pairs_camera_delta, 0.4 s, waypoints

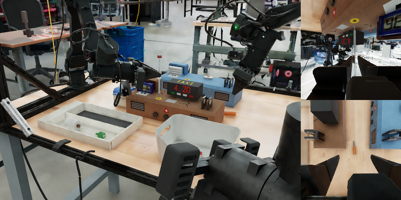R 290 -41 917, -30 80 52, 50 -33 80, 79. L 21 -85 907, 95 7 30, -25 -38 89, 12. Camera 426, -1 -92 -38

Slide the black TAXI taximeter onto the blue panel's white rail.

R: position x=-145 y=-54 z=-13 rotation rx=+4.5 ry=-3.0 rz=+7.0 grip=+1 | L: position x=+0 y=+0 z=+0 rotation rx=+0.1 ry=+0.0 rz=+0.0 grip=-12
